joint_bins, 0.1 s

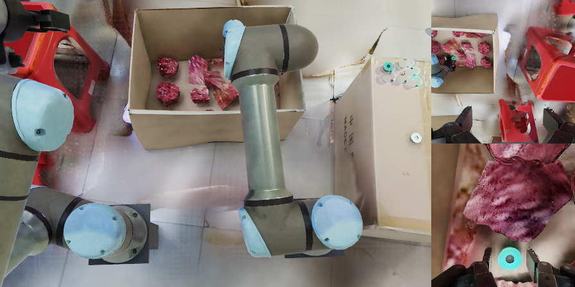R joints 94 -12 74 -153 -90 -98, 686 -86 32, 0 0 -100, -98 -22 0, 47. L joints 72 -127 112 -103 -82 -16, 368 322 814, 48 0 -88, 0 100 -1, 88. Camera -47 4 1377, 29 -1 -96, -4 -100 0

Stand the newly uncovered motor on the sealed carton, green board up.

128 128 128 128 128 128 136 128 128 128 128 128 128 255
